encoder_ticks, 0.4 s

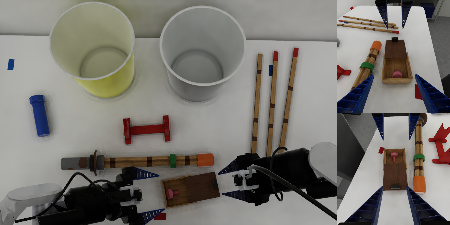R joints -36 -76 64 -102 53 -46 -12, 231 -158 89, -15 75 -64, 98 20 0, 50. L joints -29 63 -79 -114 5 -4 65, 205 10 75, 17 -88 -45, -98 -18 -2, 85. Camera 183 -17 1034, 24 0 -97, 1 -100 0
1640,1185,2776,885,2646,1520,1915,50,1720,2762,1150,747,2105,2001,2791,85

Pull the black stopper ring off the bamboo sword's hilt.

1686,1057,2713,849,2553,1456,1839,51,1595,2904,1098,809,2061,1810,2761,46
